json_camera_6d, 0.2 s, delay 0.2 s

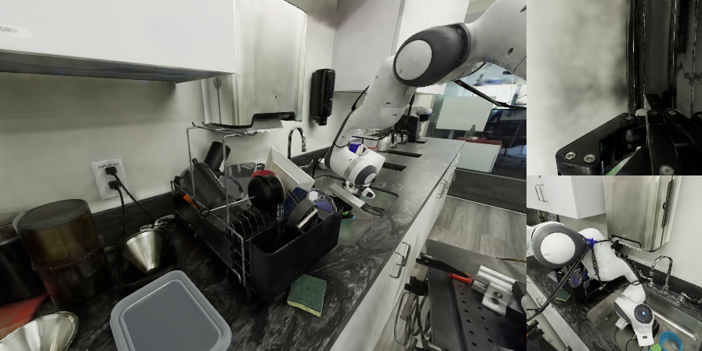R 312 201 915, -35 84 42, -66 -54 52, 0. Camera 402, -1 -94 -34
{"arm": {"position": [0.312, 0.201, 0.915], "rotation": [-0.662, 0.099, -0.742, -0.662, -0.541, 0.518], "gripper": 0.000}}

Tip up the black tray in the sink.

{"arm": {"position": [0.299, 0.211, 0.892], "rotation": [-0.715, 0.136, -0.686, -0.645, -0.507, 0.572], "gripper": 0.040}}
